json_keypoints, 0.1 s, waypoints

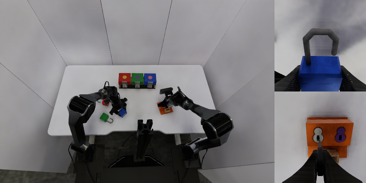R 283 -186 103, 29 7 -95, 23 -97 0, 7. L 248 111 50, -23 -25 -94, 73 -68 0, 48. Camera -140 27 1003, 50 -2 -86, -1 -100 2
{"right": {"points": [248.1, -193.8, 217.1, 279.7, -172.9, 102.5, 286.0, -198.9, 102.6]}, "left": {"points": [275.1, 141.1, 163.1, 272.6, 88.2, 50.2, 222.6, 134.6, 50.1]}}

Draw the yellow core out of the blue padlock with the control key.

{"right": {"points": [247.1, -191.8, 219.0, 279.6, -172.9, 104.5, 284.5, -192.3, 104.5]}, "left": {"points": [274.3, 140.7, 163.8, 256.4, 102.5, 50.7, 238.2, 119.4, 50.7]}}
